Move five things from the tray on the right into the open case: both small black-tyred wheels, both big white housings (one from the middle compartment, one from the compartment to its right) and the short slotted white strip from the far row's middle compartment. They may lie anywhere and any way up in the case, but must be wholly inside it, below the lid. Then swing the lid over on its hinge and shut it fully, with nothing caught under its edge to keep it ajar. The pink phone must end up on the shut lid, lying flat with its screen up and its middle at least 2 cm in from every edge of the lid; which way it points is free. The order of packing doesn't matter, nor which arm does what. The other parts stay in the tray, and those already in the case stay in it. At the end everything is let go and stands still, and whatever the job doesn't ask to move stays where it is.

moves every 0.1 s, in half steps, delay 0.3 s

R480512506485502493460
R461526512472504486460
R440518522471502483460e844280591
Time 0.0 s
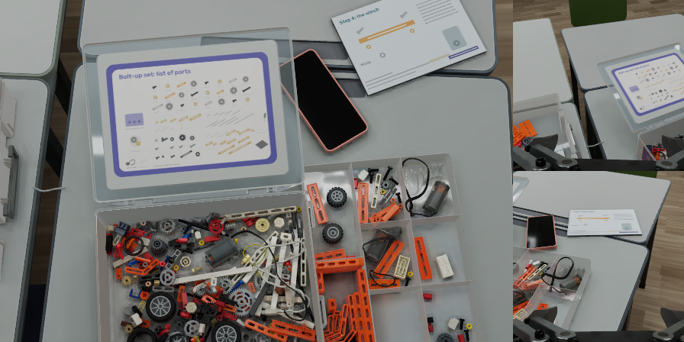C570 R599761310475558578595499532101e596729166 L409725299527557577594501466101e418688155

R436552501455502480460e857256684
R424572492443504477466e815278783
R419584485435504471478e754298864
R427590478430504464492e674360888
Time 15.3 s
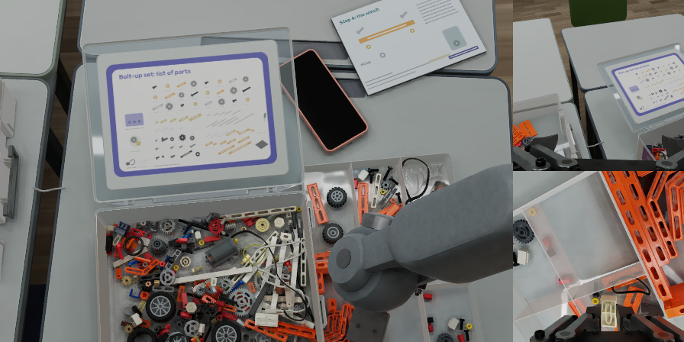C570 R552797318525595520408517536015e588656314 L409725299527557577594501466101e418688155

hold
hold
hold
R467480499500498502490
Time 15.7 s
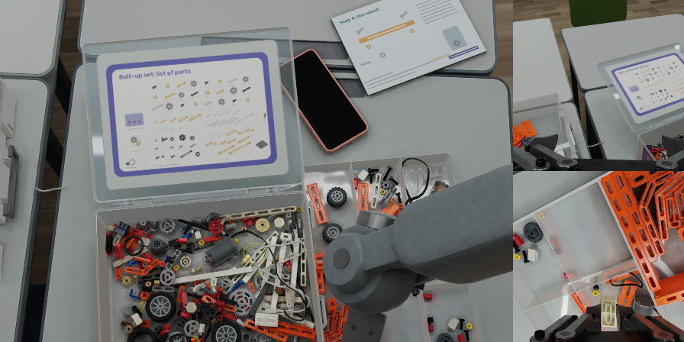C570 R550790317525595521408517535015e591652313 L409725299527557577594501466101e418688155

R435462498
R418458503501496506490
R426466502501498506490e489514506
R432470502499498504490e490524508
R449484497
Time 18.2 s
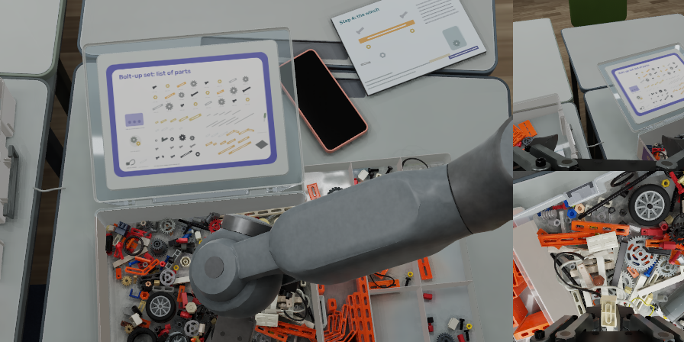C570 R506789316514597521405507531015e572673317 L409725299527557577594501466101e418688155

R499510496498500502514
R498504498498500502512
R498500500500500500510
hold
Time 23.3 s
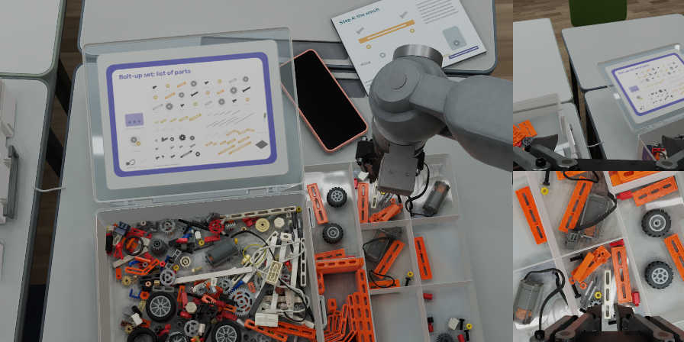C570 R546797352500600501402500521014e610676309 L409725299527557577594501466101e418688155

R500514500
R500504502500500502485
R498502500500500502485
R498500500500500500492
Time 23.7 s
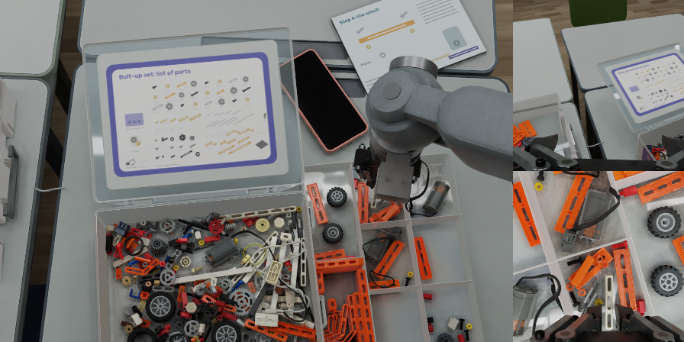C570 R546802352501600500402501521014e609681309 L409725299527557577594501466101e418688155

R500500500500500500495
R500500500500500500495
R498500500500500500495
R500482500
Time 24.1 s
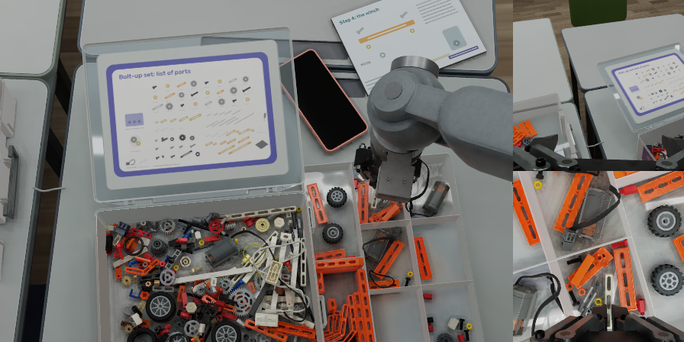C570 R546803352500600500402500521006e609681309 L409725299527557577594501466101e418688155

R500464500
R499438504
R497424503
R497448503
R498480502e509500496
Re505510497
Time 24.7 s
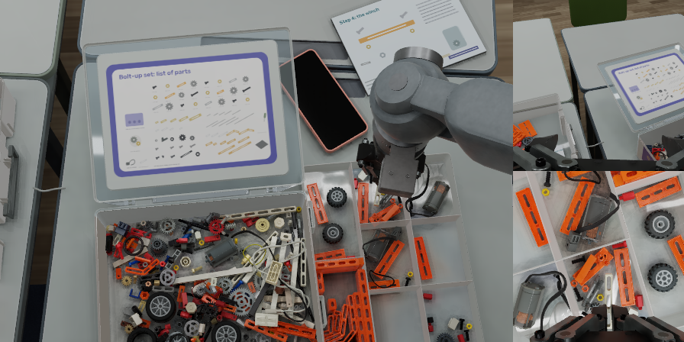C570 R546795351501600500402501521006e611678308 L409725299527557577594501466101e418688155

hold
hold
hold
hold
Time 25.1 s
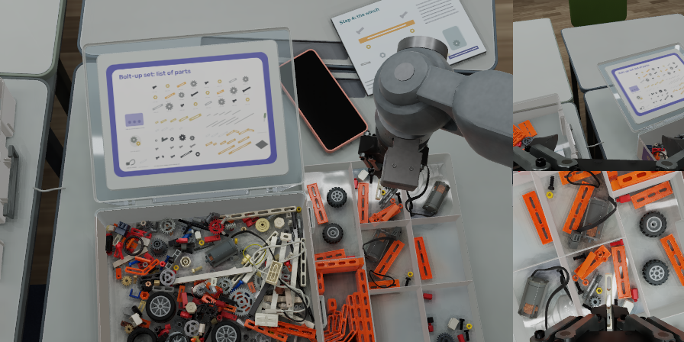C570 R546790352500600500402500521006e613676308 L409725299527557577594501466101e418688155

R478484487500504500494
R455470474500508500494
R448468476500506502494
R450470475500506502494
R449470471500508500494
R438466466500508500494
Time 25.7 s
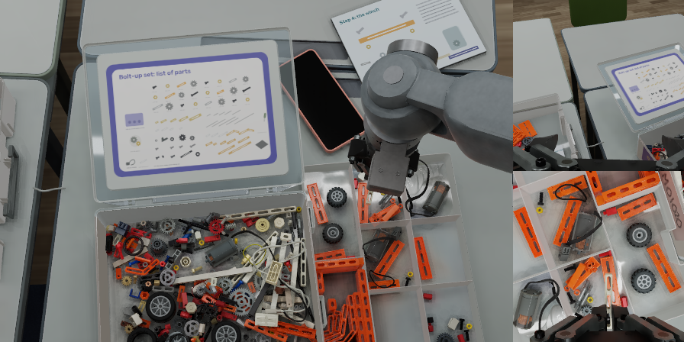C570 R541787348500600500403500525006e611675308 L409725299527557577594501466101e418688155

R458478479
R458486479502504500494
R448490468500508500494
R431486458500508502494
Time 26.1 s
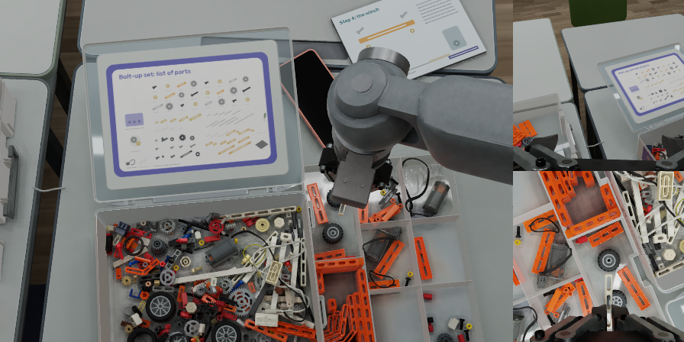C570 R531781343500600500405500530006e607673310 L409725299527557577594501466101e418688155

R456492476
R458498475500504500494e465488511
R448502468500510500494e454490513
R434500463500508500494
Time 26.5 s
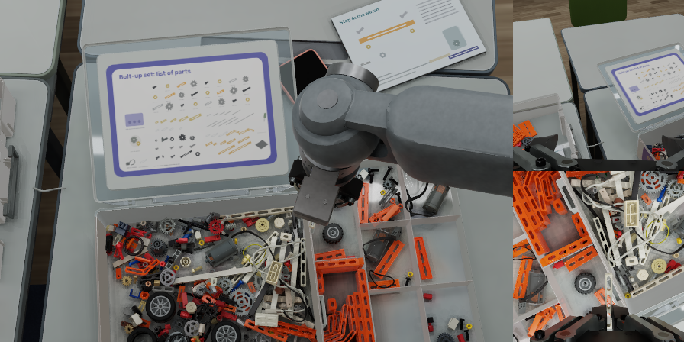C570 R521779337500600500406500535006e601673313 L409725299527557577594501466101e418688155

R460500475
R456500474500506500494
R448502468500510500494
R431502458500508500494
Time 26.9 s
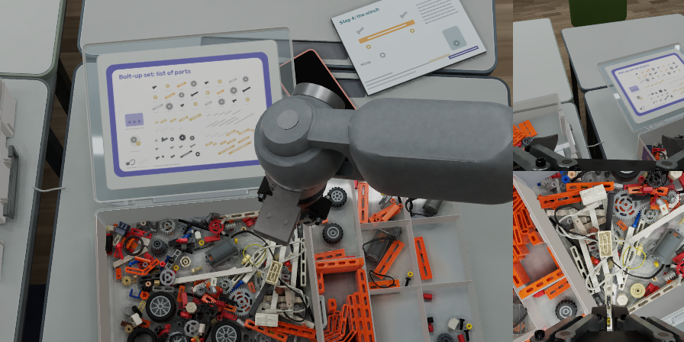C570 R511779331500600500408500540006e593672315 L409725299527557577594501466101e418688155

R458502477
R464520478500506500494
R462538477500512500494
R459542473498510502494
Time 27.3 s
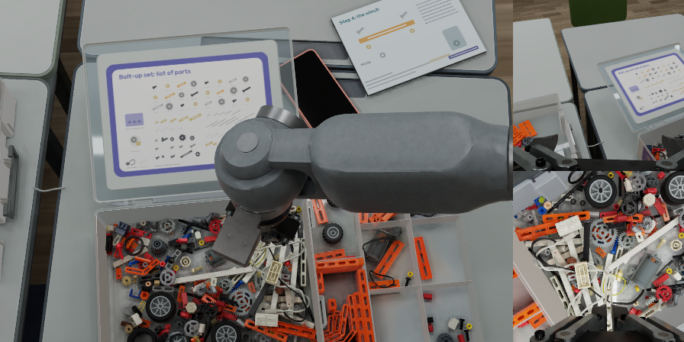C570 R501779325500600500411500545006e585674316 L409725299527557577594501466101e418688155

R480542488498508500494
R496542499500508500494
R500540500
R502532500500504500494
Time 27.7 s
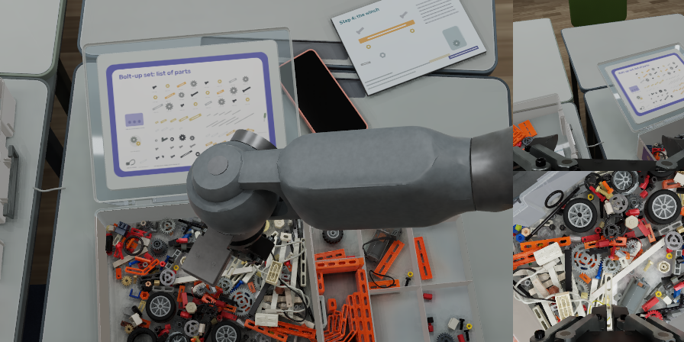C570 R494785321500600500414500550006e578679317 L409725299527557577594501466101e418688155

R500524500
R500516500e501524496
R498514500e503526497
R498512498
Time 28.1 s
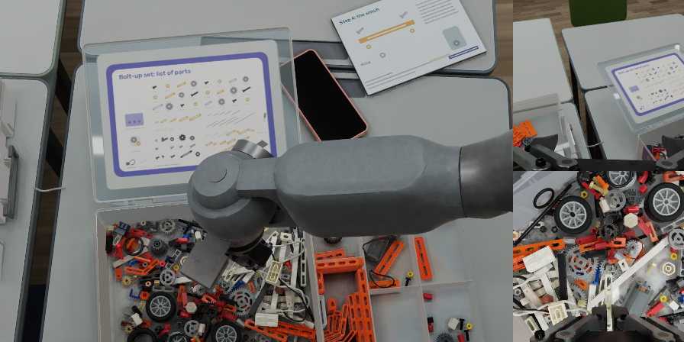C570 R494792321500600500415500553006e577683317 L409725299527557577594501466101e418688155

R500512500
R500512502
R500514502
R500514500
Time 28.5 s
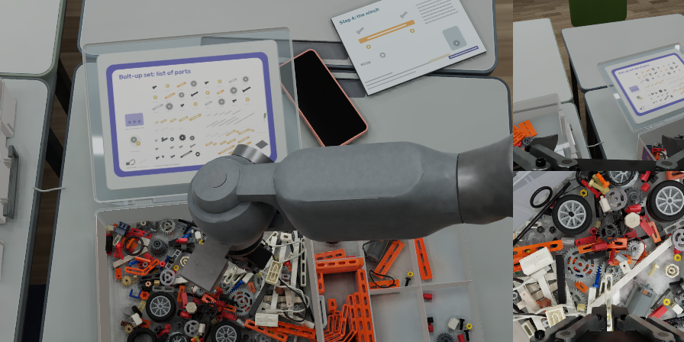C570 R494795321500600500415500553006e577687316 L409725299527557577594501466101e418688155

R498508500500502500514
R498504500500502500512
R498502500500502500510
hold
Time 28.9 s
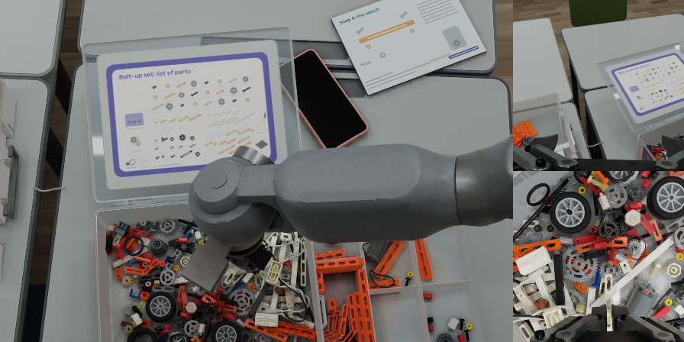C570 R494797321500600500416500554007e577688316 L409725299527557577594501466101e418688155

hold
hold
hold
hold
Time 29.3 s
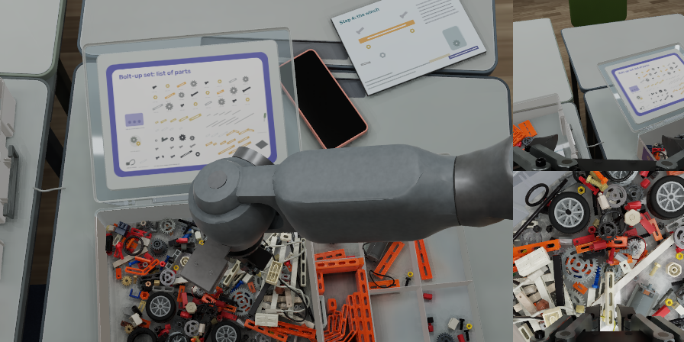C570 R494797321500600500416500554017e577688316 L409725299527557577594501466101e418688155

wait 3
R500468500500508500500
R500436500500516502500
R503418507499526504523
R511422506499534506523
R528444510499538506517
R544464514497538505505
R559484519497538505500
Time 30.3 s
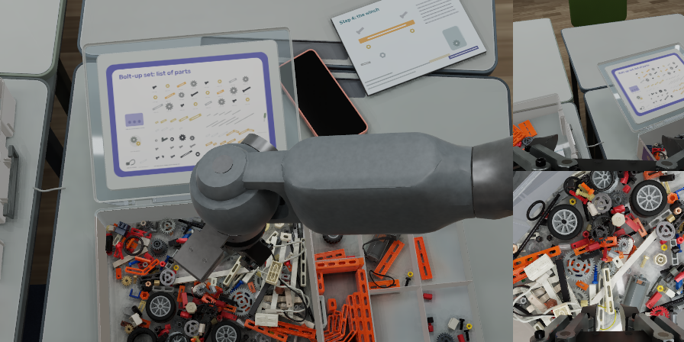C570 R494786321499600499426499567029e581683316 L409725299527557577594501466101e418688155

R577488539504536501500
R562496528503522497500
R553500520500520500500
R559500519499528504500
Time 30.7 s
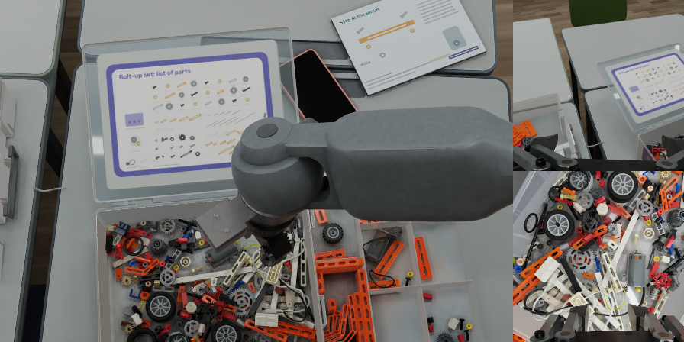C570 R502779323493600497448498585040e589669315 L409725299527557577594501466101e418688155

R557500521500524500500e528456486
R553500518500524500500e528464486
R559500521499530504500
R553502518498522502500
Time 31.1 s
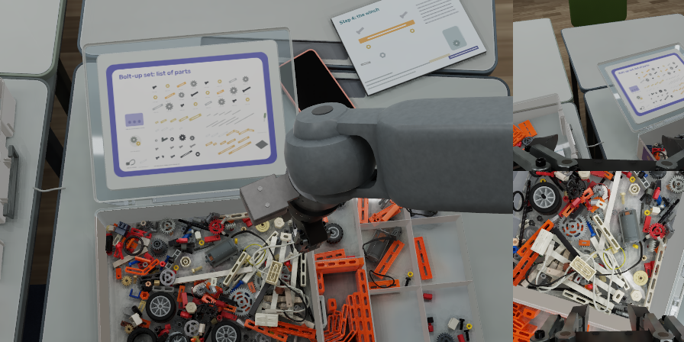C570 R514779328491600498464498593040e597659313 L409725299527557577594501466101e418688155

R541510511498522502500e523484489
R534516512499526504500e519486490
R540516513500524502500
R523518505498518502500
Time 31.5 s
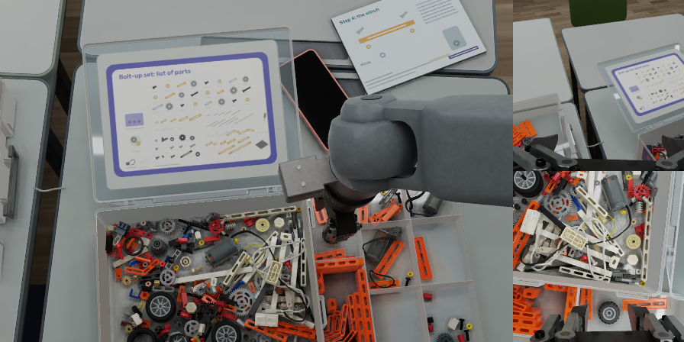C570 R523780331489599499481499598040e604656310 L409725299527557577594501466101e418688155

R512522501500514502500e496496501
R508522502500512502500e485486503
R512516503500508500500
R509514504500506500500
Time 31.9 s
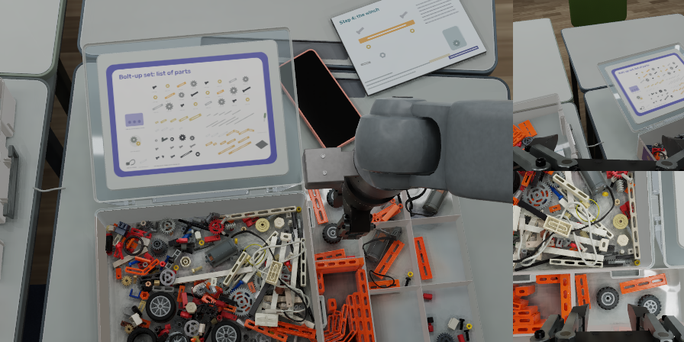C570 R528783333487599500497500600040e607655308 L409725299527557577594501466101e418688155

R506512501500506500500e481484504
R506512501500508500500e472476504
R507510506500506500500
R507510504500506500500
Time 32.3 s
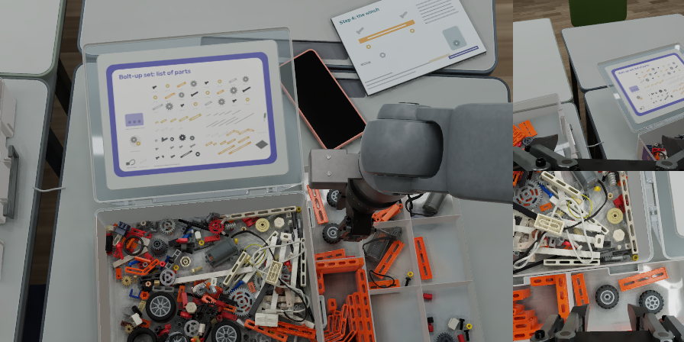C570 R530787333486599501503500600040e605654309 L409725299527557577594501466101e418688155

R504508501e475478503
R504504499e473476502
R505498503
R504500501
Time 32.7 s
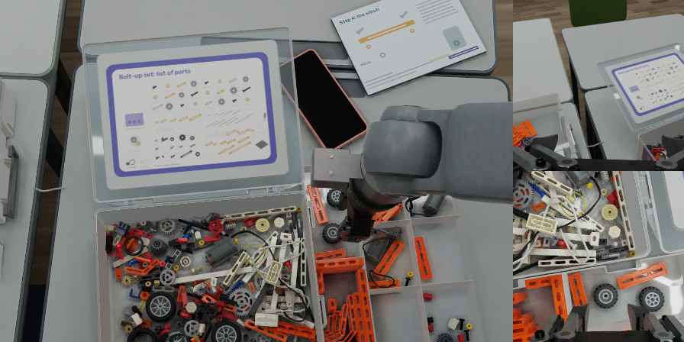C570 R530789334486599501508500600040e602652309 L409725299527557577594501466101e418688155

hold
hold
R498514500
R494532499
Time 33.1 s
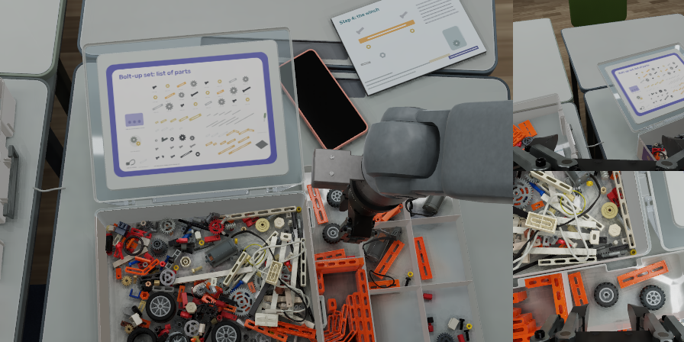C570 R531789334486599501508500600040e598650310 L409725299527557577594501466101e418688155

R495546497e464516515
R495548497e460516516
R500540502
R500534500
R498522502
